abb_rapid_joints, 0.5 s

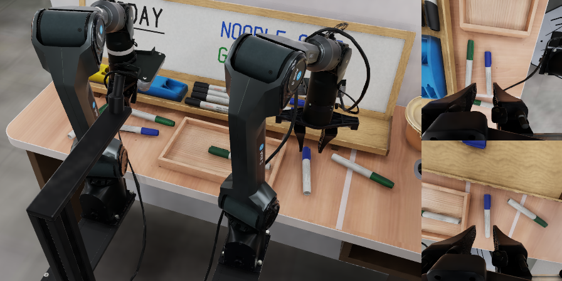R joints -20 87 -52 0 62 -28, 234 -216 83, -1 1 -100, 23 -97 -1, 36. L joints 13 81 -48 0 62 97, 215 212 85, -1 0 -100, -99 -14 1, 34. Camera -516 -281 765, 68 27 -68, 36 -93 0
T_ROB_R: MoveAbsJ [-20.1,86.7,-51.8,-0.2,62.0,-28.5], vmax, fine, tool0;
T_ROB_R: g_MoveTo 35.7;
T_ROB_L: MoveAbsJ [13.0,81.1,-47.9,0.1,61.6,96.9], vmax, fine, tool0;
T_ROB_L: g_MoveTo 34.4;

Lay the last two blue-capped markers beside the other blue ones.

T_ROB_R: MoveAbsJ [-20.0,91.5,-44.1,-0.7,50.2,-28.5], vmax, fine, tool0;
T_ROB_R: g_MoveTo 36.4;
T_ROB_L: MoveAbsJ [9.3,84.3,-39.1,4.8,49.6,88.8], vmax, fine, tool0;
T_ROB_L: g_MoveTo 35.6;
